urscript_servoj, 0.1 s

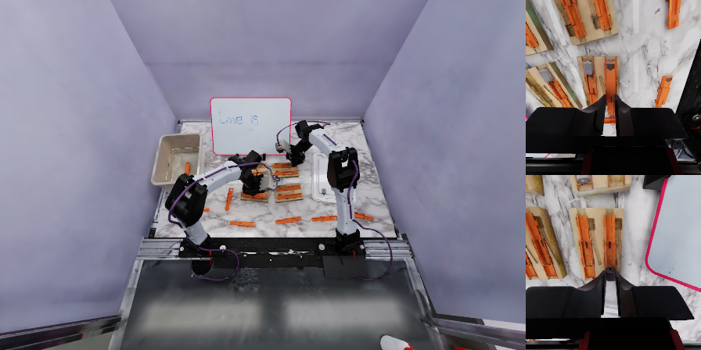R joints 17 131 110 -62 -28 -76, 424 -121 41, -6 48 -88, 100 8 -3, 19. L joints -37 98 67 -47 21 58, 244 80 63, -7 -40 -91, -99 13 2, 18. Camera -169 40 957, 49 0 -87, -1 -100 0
servoj([0.3035, 2.2923, 1.9113, -1.0881, -0.4877, -1.3193]) # right
rq_move(199) # right
servoj([-0.6507, 1.7071, 1.1702, -0.8176, 0.3741, 1.0066]) # left
rq_move(201) # left

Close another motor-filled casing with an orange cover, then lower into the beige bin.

servoj([0.3031, 2.2887, 1.9111, -1.0905, -0.4786, -1.3108]) # right
rq_move(148) # right
servoj([-0.6683, 1.7183, 1.1632, -0.7977, 0.3411, 0.9755]) # left
rq_move(255) # left
